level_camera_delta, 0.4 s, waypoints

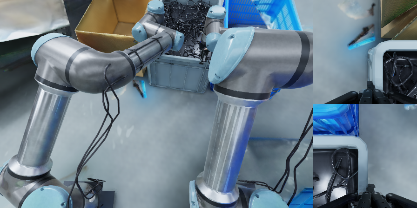R 239 773 664, -1 100 -1, -19 -1 -98, 0. L -19 775 715, 0 100 0, 19 0 98, 0. Camera 1126, -3 89 45, 100 3 0

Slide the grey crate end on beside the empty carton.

R505500512501500500500 L503500512500500500500
